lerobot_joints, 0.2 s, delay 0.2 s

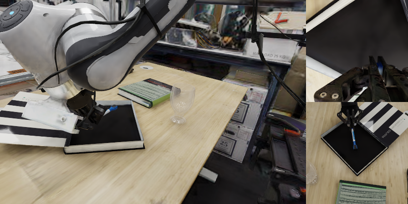R joints 11 65 19 -68 -55 109 135, 677 164 51, 6 -55 -83, 100 9 0, 9. Camera 325 552 359, 36 -83 -42, -89 -44 10
{"j1.pos": 11.1, "j2.pos": 65.4, "j3.pos": 19.0, "j4.pos": -68.4, "j5.pos": -54.7, "j6.pos": 109.4, "j7.pos": 134.8, "grip.pos": 11}

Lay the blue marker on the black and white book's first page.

{"j1.pos": 11.1, "j2.pos": 65.4, "j3.pos": 19.0, "j4.pos": -68.4, "j5.pos": -54.7, "j6.pos": 109.4, "j7.pos": 134.6, "grip.pos": 30}
